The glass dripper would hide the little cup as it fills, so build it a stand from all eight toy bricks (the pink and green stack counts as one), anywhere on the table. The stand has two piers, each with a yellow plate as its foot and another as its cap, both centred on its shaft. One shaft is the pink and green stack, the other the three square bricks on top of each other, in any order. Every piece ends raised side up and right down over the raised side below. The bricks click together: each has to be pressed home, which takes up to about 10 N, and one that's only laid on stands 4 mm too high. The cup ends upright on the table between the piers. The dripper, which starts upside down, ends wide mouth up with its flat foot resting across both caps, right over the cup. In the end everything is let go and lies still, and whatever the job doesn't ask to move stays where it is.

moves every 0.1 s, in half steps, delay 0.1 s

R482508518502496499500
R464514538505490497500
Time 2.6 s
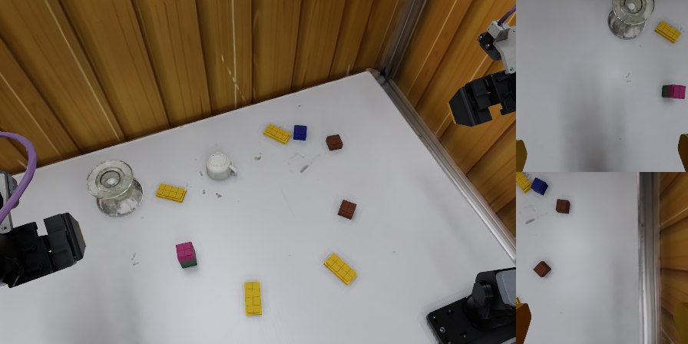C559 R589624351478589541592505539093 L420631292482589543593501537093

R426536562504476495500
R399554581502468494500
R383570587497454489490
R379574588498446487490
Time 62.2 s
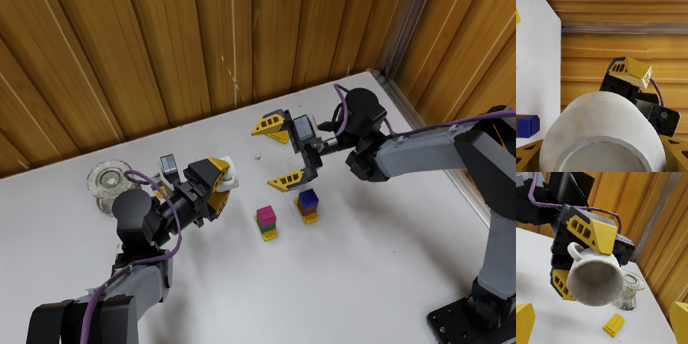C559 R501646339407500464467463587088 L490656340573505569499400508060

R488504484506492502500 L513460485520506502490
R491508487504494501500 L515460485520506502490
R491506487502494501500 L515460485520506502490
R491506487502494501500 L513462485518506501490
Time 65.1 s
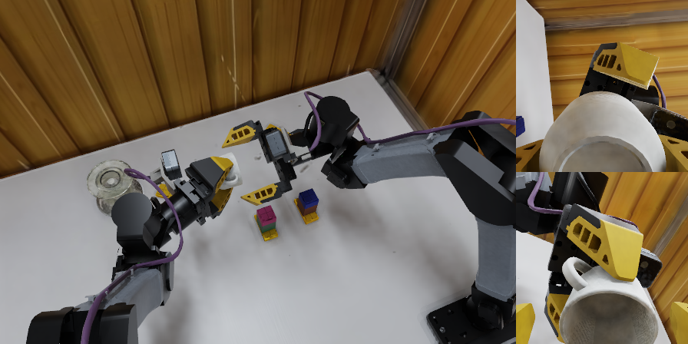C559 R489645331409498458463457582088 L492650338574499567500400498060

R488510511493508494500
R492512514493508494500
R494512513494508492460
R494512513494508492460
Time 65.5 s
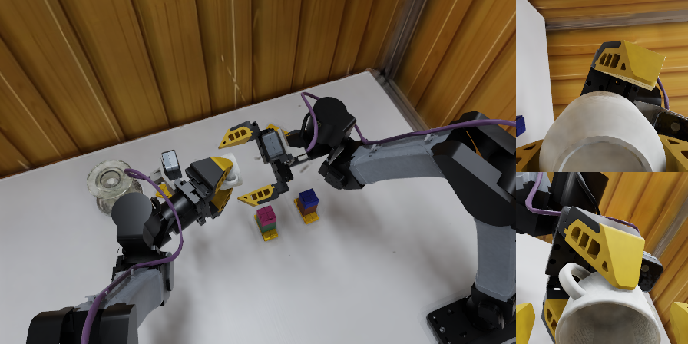C559 R488645331409498458463457582070 L492651338574499567500400499060

R494510513493508494460
R497510510492506493460
R498510508493506494460
R498508508493506494460
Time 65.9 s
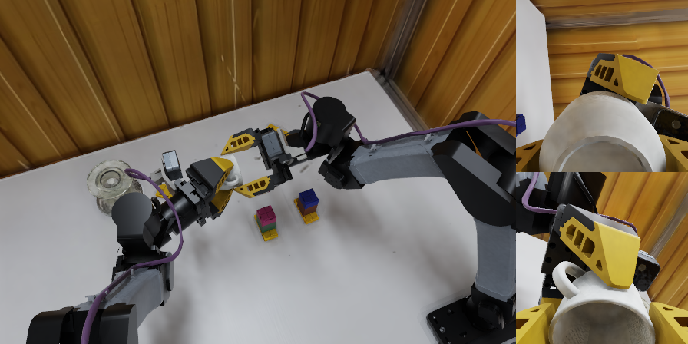C559 R488645332409499459464457583059 L492651338575499566500400499060

R498506508493506494490
R498504508495506496490 L500496500
R498502506497504497490 L500492500
R498500506 L500490500
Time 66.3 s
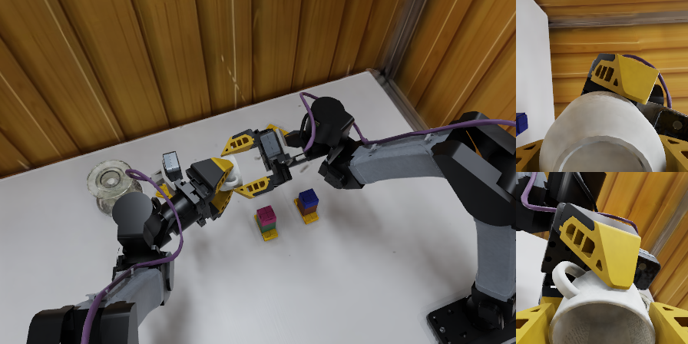C559 R488646332409500459463459583059 L492652338575500567499400501060

R498500506 L500490500
R498498506 L500490500
R499498504 L500490500
R501498504 L501490498
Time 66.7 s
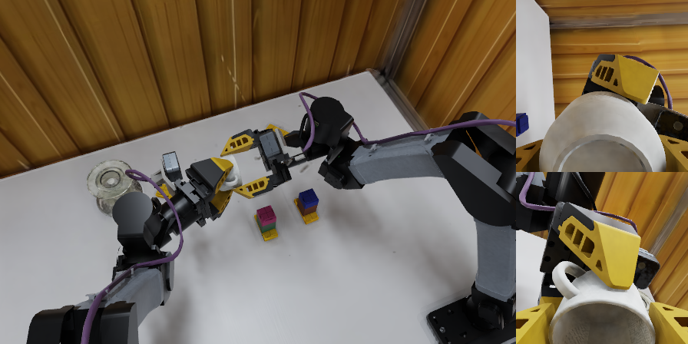C559 R487647332408500460464459584059 L492652338574501567499400502060

R501498504 L501490498
L501490498
L501490498
L501490498
L501490498
L501490498
L501490498506500502527
L501490498506500502527
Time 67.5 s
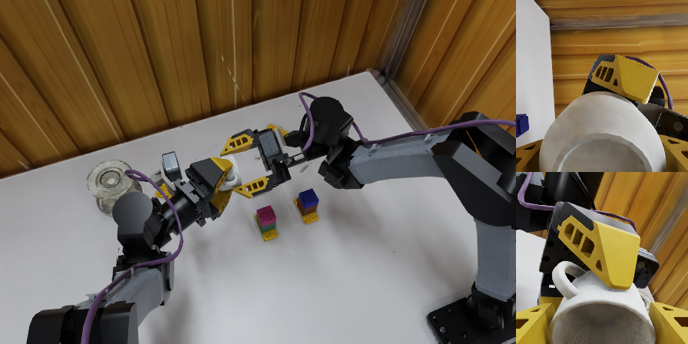C559 R487647333408500461464460584059 L492652339574501567500400501062

L501490498504502501524
R506486487508494509490 L501502498495502496500
R506486485508492509490 L501502498493502496500
R506486485508492509490 L501502498493502496500
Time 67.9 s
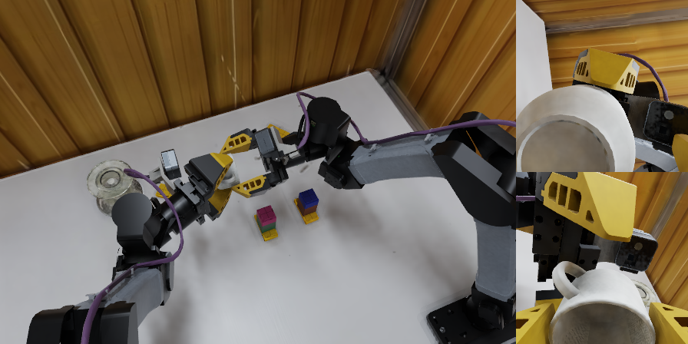C559 R486648334407502464466465587059 L492651339574499567502400496086

R506486487508492509490 L483500487493506496500
R506486487508492509490 L466498474495510496500
R512488489508492509490 L436500471495504496500
R519490491507492506490 L408504471495496496500
R526498497503494503490 L410536516502482530500
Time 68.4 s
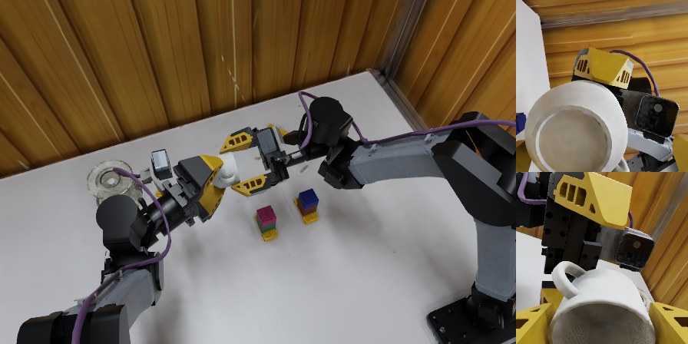C559 R487647333407500462465461585059 L482647336574496567503400491086

R530500503 L422568561506472560500
R523512521498510487490 L440594591506474587500
R513524535493522473490 L442612600503474599500
R508540538491534452490 L443642588493480604492
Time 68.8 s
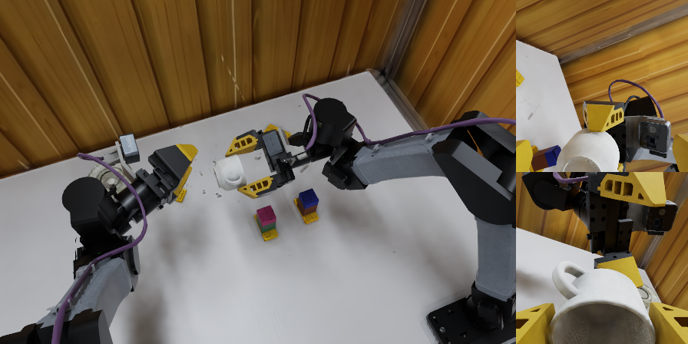C559 R489649334407503463464465587059 L472644348566505575536410474086

R506556543491542437490 L448670572482486607492
R514564539499540425490 L456674552475498609489
R520566533505536418490 L460666536472508611493
R540566520512526410490 L463660519468520611491
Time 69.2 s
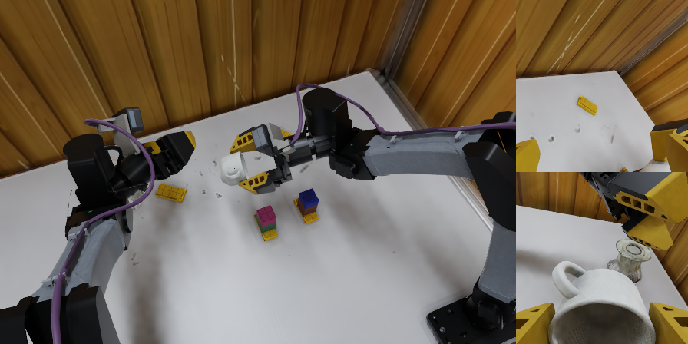C559 R489656342407531483475478594059 L463655362552529580576442471073

R556566500513516404490 L466658503464528610494
R578564483517502397490 L471658485459538607492
R598560472518494393490 L475658472454546603494
R612554464518482389490 L476652460449556598492
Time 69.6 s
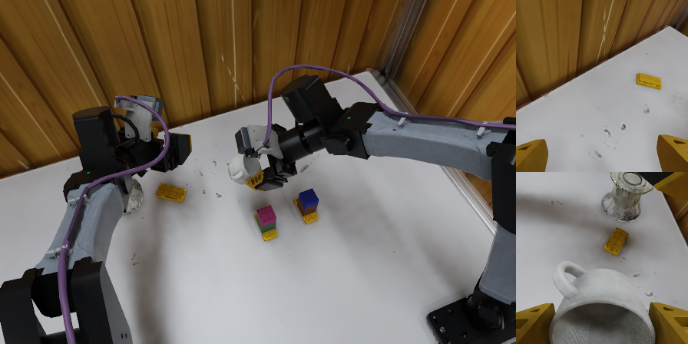C559 R494661343427568494473480594059 L457665369539554575591488461063

R626558459514474385490 L477648450446562595495
R627562457508466386490 L478640438443568590492
R632566455502462386490 L480636425440574585494
R605558462501464404490 L483630416435580579493
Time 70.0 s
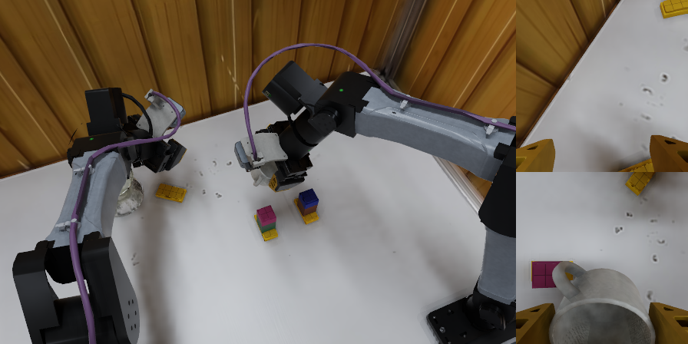C559 R506664341470595498454488588059 L452674371525577558570527434053

R580542469499466423490 L484624410431584574500
R559536469496472443490 L485618402429588567500
R548538470494478457490 L487614394424590561500
R542540469491486466490 L488610388422592554500
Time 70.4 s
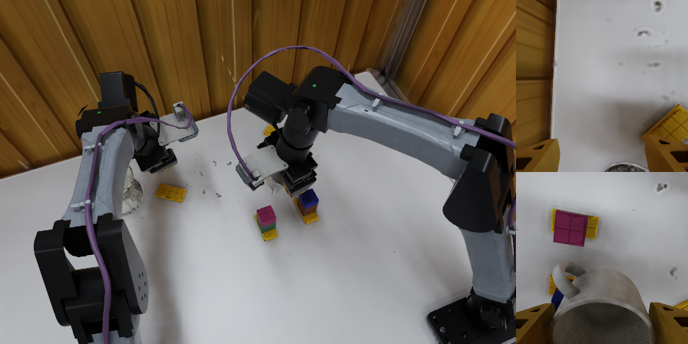C559 R510667339489599498444495583059 L450680369515589542533535413050

R535540473491490474490 L489604387421592550500
R531538473490492478490 L494598398428580542500
R530538475490492478490 L498592408434568535500
R525530478491492481490 L500590413439548524500
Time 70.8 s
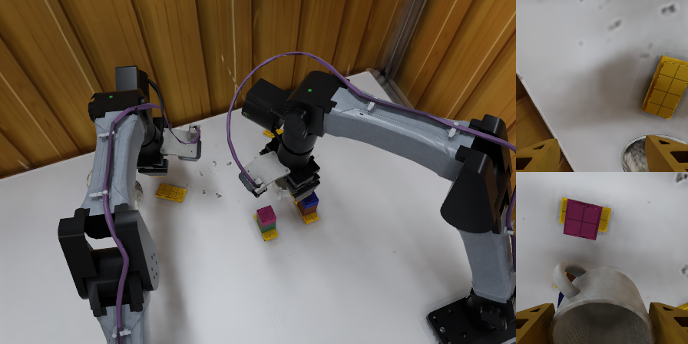C559 R512669338493600498443498582059 L449687367505597525487526404050

R523526479490492483490 L503590411441532516500
R521526479490492483490 L501588411445520509500
R521526477490492483490 L500586415450512506500
R521524479490494483490 L501576419455506506500
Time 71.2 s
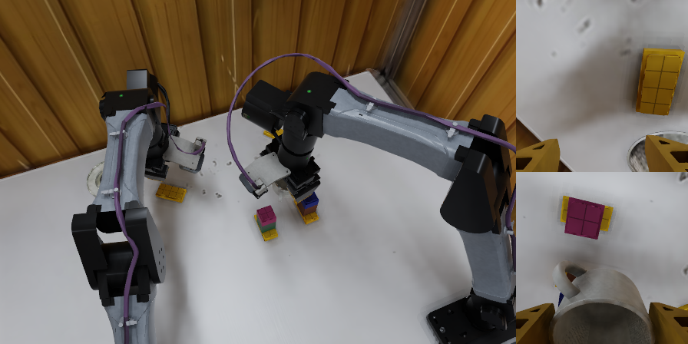C559 R512670338494600497442499581059 L449690366503598520477521405050

R520518483491496487490 L501572419455504504500
R515510490495498490490 L501564425457502504500
R510500495 L502558430460502503500
R507500498 L502558430460502503500
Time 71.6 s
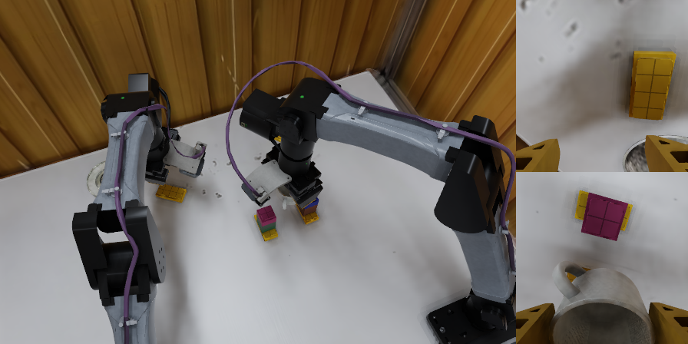C559 R514672336500600494440505580059 L449692364503598518476518404050

L502558430460502503500
L503554432462502503500
L504542435466502503500
L504524443473500500500
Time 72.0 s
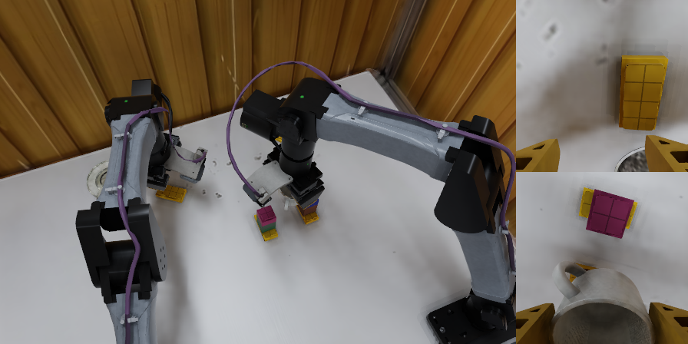C559 R514672335501600494440506580059 L449699360501600509475509403050

L505508456479500500500
L501500467486500498500
L500496477490500499500
L501496488494500498500
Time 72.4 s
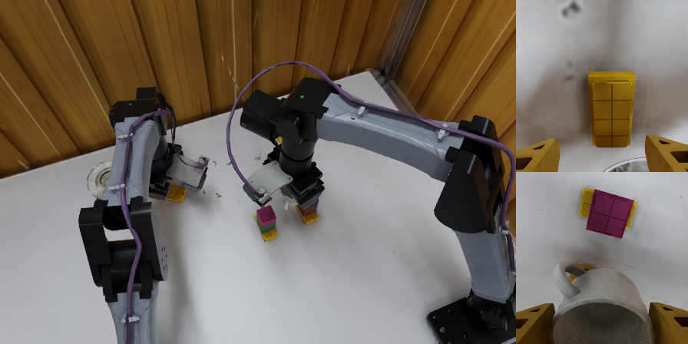C559 R514672335501600494440506580059 L449700355501600502475502403050

L500496494
L500496500
L499496504
L500496506
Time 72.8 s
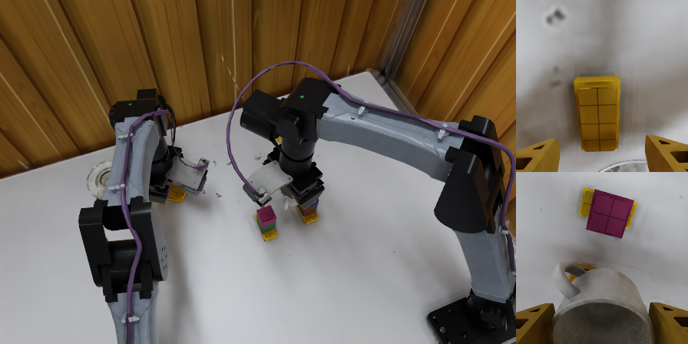C559 R514672335501600494440506580059 L449700354501600500475500403050

L500496506
L498496506
L498496506
L499498504
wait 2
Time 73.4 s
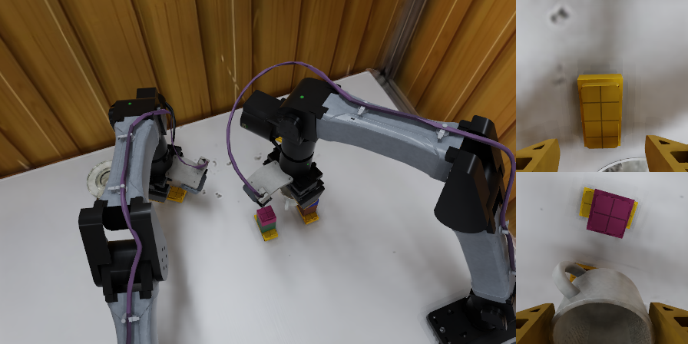C559 R514672335501600494440506580059 L449700354501600500475501403050

hold
R494504498
R490508497501500502490
R487512494
R484514491
R479514492503500505490
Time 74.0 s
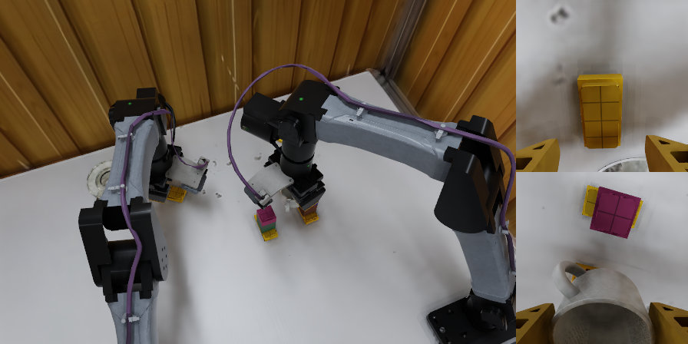C559 R515674334503600493440507579059 L449700354501600500475501403050

R477514491504502507490
R475514493504502507490
R474512495504502507490
R473514499505502510490
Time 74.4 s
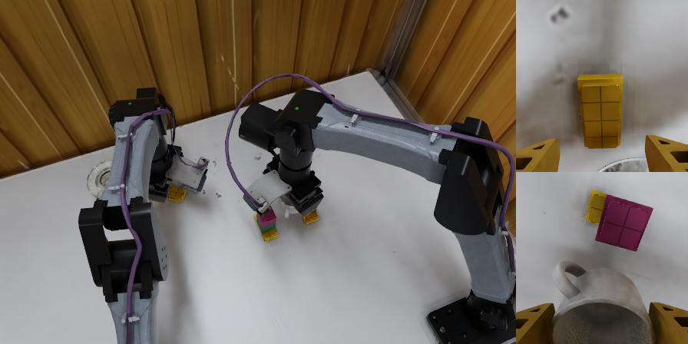C559 R514677333502600493439507579059 L449700354501600500475501403050

R477524500504502507490
R481530501504502507490
R479530502504502507490
R479532502504502507490
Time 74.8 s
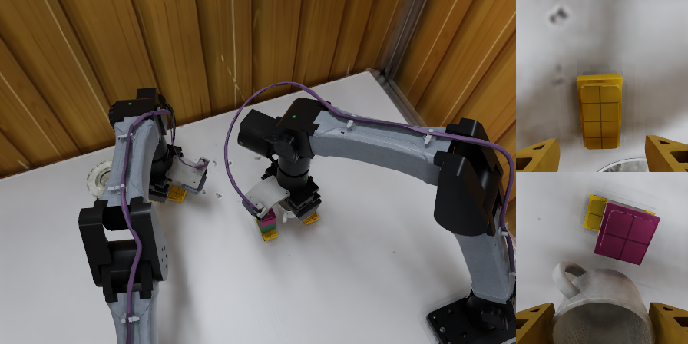C559 R514682333502600493439507579059 L449700354501600500475500403050

R479532502504502507490
R480536503504502507490
R480538503504502507490
R483538501503502505490
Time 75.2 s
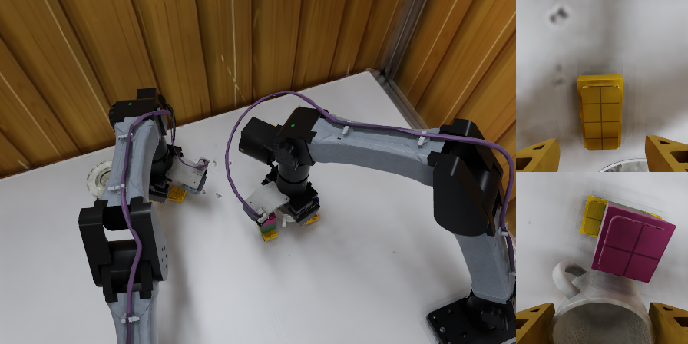C559 R514687332502600493439507579059 L449700354501600500475501403050

R483536501503502505490
R483530501
R485524500
R485520500
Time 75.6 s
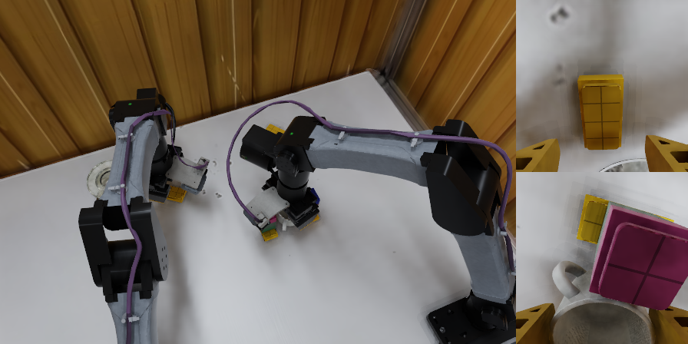C559 R514691332502600493439506579059 L449700354501600501475501403050

R485518500501502502490
R485514500
R487510501
R485506500
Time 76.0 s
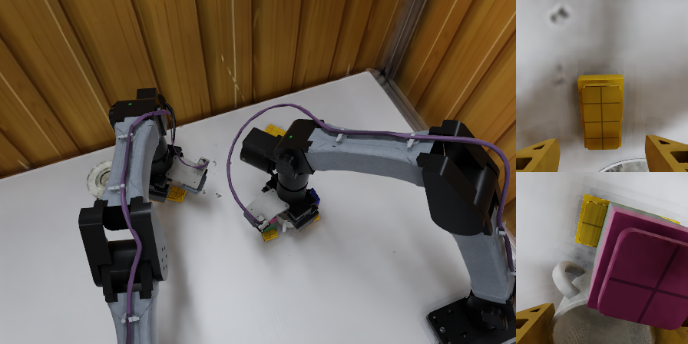C559 R514693332502600493439507579059 L449700354501600501475501403050

R485504500
R485504500
R487504501
R487502501
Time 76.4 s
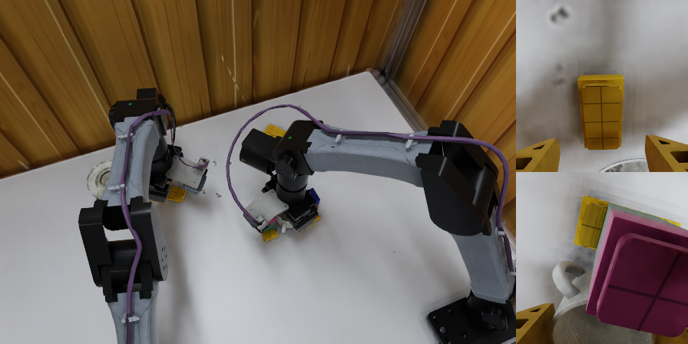C559 R514693332502600494440506579059 L449700354501600501475501403050

R489502501
R491502502
R493502502
R491502502
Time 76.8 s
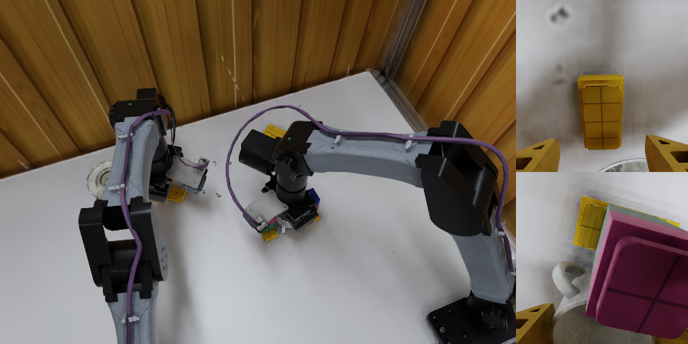C559 R513693332502600494440506580059 L449700354501600501475501403050

R493502502
R494502500
hold
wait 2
R498502499499500502517
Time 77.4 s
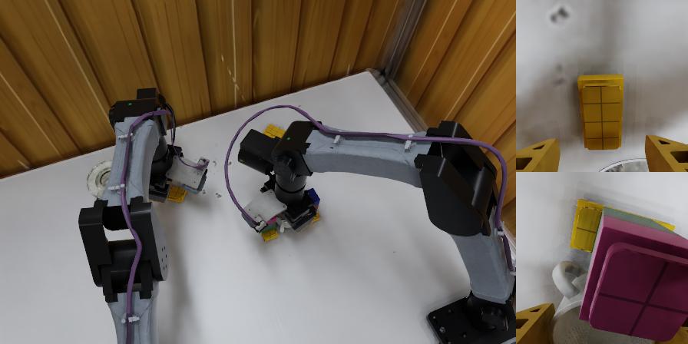C559 R513693332502600495440505580059 L449700354501600501475501403050

R498502499499500502517
R498502499499500502515
R508496494
R510490493
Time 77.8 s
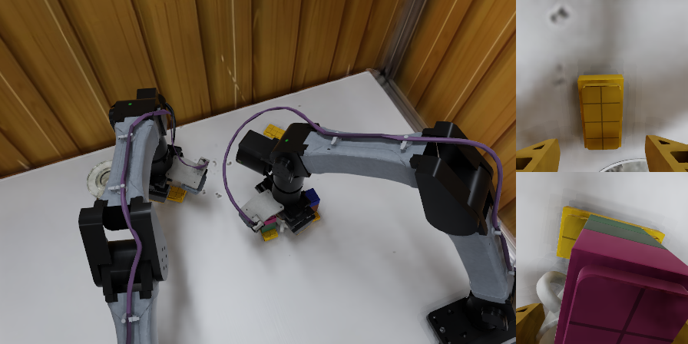C559 R511695333499600496440503580074 L449700354501600501475501403050

R510490493
R515466492497500495500
R519442491496500493500
R512410493497500495500
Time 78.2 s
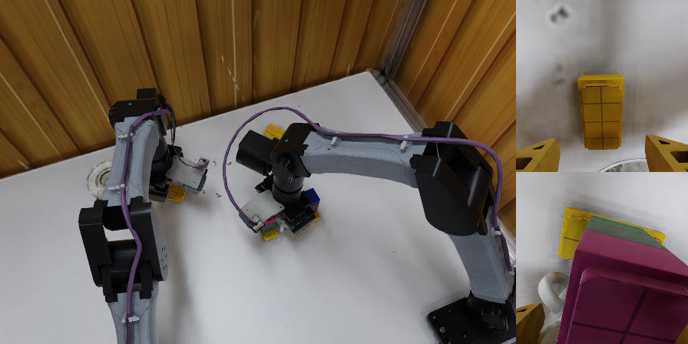C559 R512694333501600494440505580074 L449700354501600501475501403050

R502382499500500500500
R502392544502530509500
R508410588500558515500
R512444631498586520491
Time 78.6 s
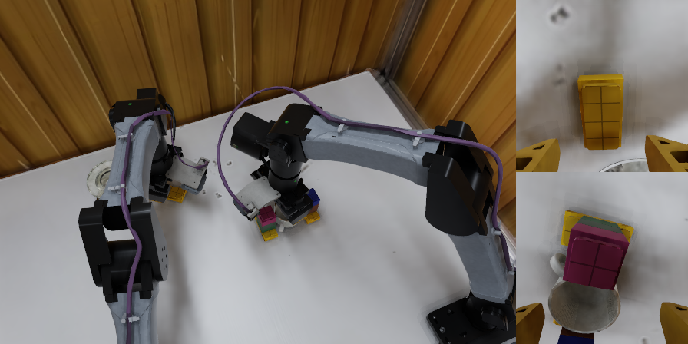C559 R508678340492600497450499587072 L449700354501600501475501403050

R516474667497606524491
R516512667493610525486
R506528658490610528490
R494526658494606534488
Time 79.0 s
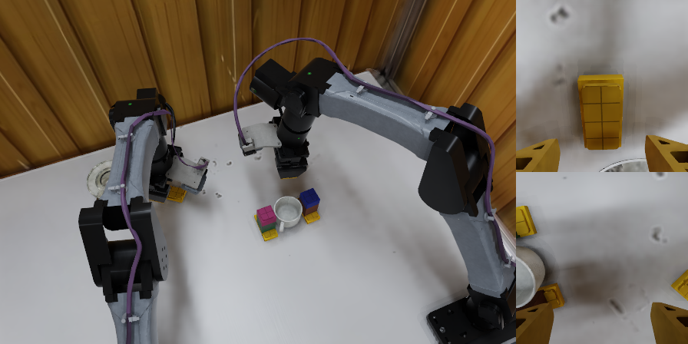C559 R511678362483599500496499600057 L449700354501600501475501403050

R486516671499604539493
R485520666504586537500
R490532655507570533500
R494542608506546523500
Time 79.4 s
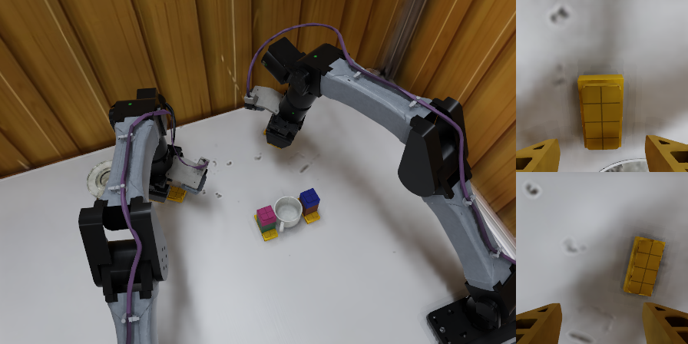C559 R510685388470595511542502591050 L449700354501600501475501403050

R495544569506528516500
R495530538505516510500
R497524524504510507500
R502516521505506506500
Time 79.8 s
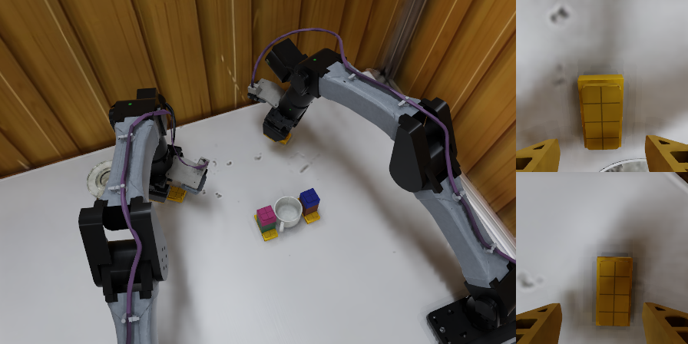C559 R510690391469594513549504587050 L449700354501600501475501403050

R502506521505506506500
R500498523507504506500
R499492525507504506500
R502494523507504504500
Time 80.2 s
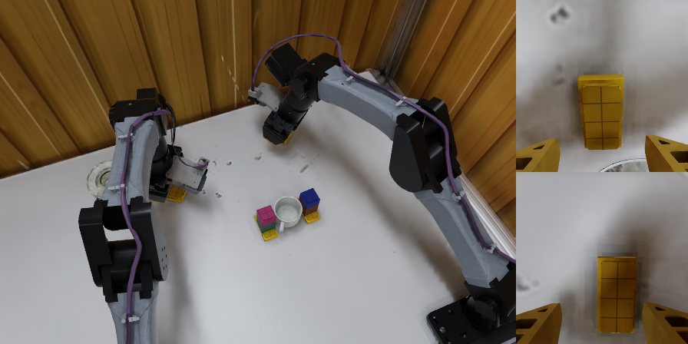C559 R509692391469594512549505587050 L449700354501600501475501403050

R504494524507504504500
R504494522505504504500
R506496516
R507498512
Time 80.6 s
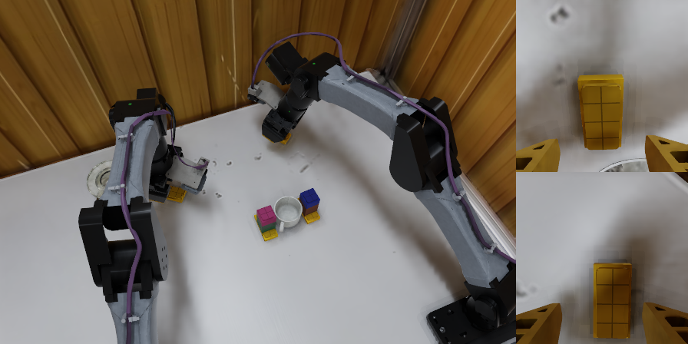C559 R509691393467593515550504586050 L449700354501600501475501403050

R502498507
hold
hold
hold
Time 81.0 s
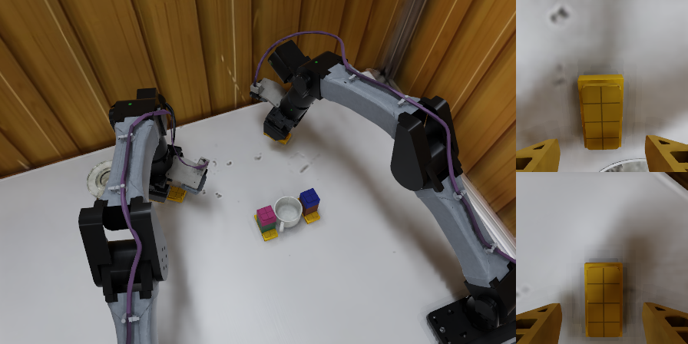C559 R510691394467593515551504586050 L449700354501600501475501403050

R494508505
R489516509504502501500
R489530509
R491540508
R496546501
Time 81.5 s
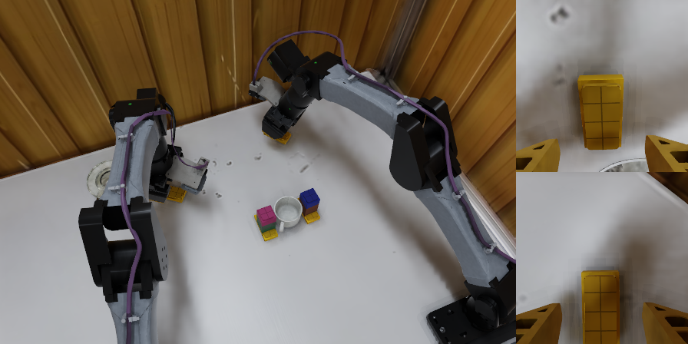C559 R508692396465592518551503586050 L449700354501600501475501403050

R500550494
R503548488495498494500
R503542488495498494500
R503534490495498494500
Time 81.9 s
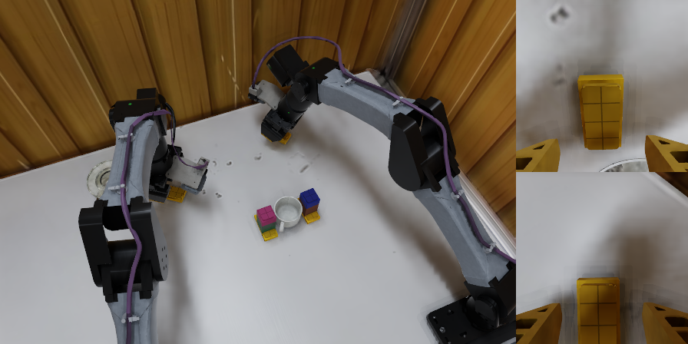C559 R508695396465592518551503586050 L449700354501600501475501403050

R505530491495498494500
R505528491495498494500
R503524490497498495500
R503520490
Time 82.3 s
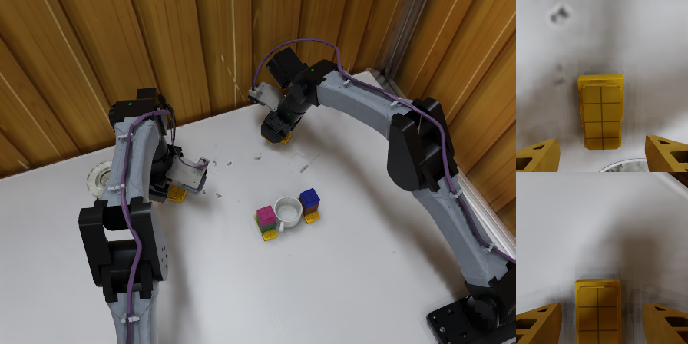C559 R508697396466592517552503586050 L449700354501600501475501403050

R503520490
R503518490
R502514492
R501508496
